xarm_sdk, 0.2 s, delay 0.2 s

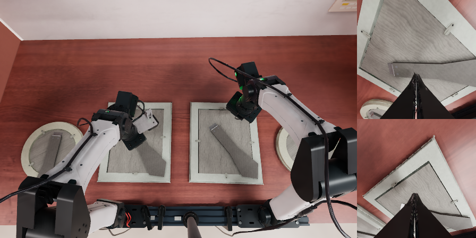R 350 -175 64, 9 2 -100, -63 -78 -7, 0. L 268 202 60, 12 -2 -99, -81 -57 -9, 0. Camera 64 34 795, 34 1 -94, 0 -100 -2
right.set_servo_cartesian([350.3, -175.4, 64.5, -175.7, -3.4, -39.1])
right.set_gripper_position(0)
left.set_servo_cartesian([267.6, 201.5, 60.1, -174.9, -5.0, -55.3])
left.set_gripper_position(0)

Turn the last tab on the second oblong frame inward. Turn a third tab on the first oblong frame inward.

right.set_servo_cartesian([382.6, -146.5, 61.4, -176.7, -2.5, -39.4])
left.set_servo_cartesian([212.3, 201.6, 63.4, -172.0, -6.6, -62.6])
